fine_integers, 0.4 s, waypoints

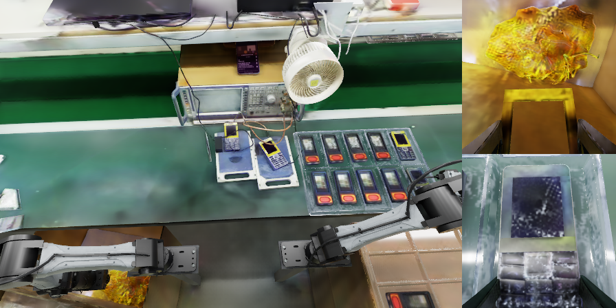R 170 -645 19, 64 1 -76, 0 -100 -1, 54. L -22 517 -204, 8 0 -100, 0 -100 0, 53. Camera -129 16 842, 51 -1 -86, -4 -100 -2
17028,-64545,1918,-29383,90,-10742,5364,-2178,51658,-20371,-31369,-26,-1249,5285

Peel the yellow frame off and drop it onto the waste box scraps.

16918,-64650,1726,-29387,192,-10655,1287,-2201,51404,-20716,-31386,-19,-1209,5064
